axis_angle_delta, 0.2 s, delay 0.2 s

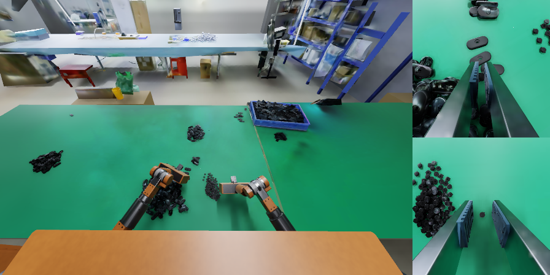R 418 -145 58, 48 6 -87, 5 -100 -4, 24. L 498 147 48, 44 -25 -86, -49 -87 -1, 7. Base. Camera 60 -1 835, 69 0 -72, 0 -100 0

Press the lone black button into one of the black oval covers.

right position: -0.1 0.3 0.1; rotation: -0.82 -0.39 0.41 2.8; gripper: 2.4
left position: 0.0 0.0 -0.1; rotation: -0.68 0.73 0.01 0.1; gripper: 0.3
base: 0.0 0.0 0.0
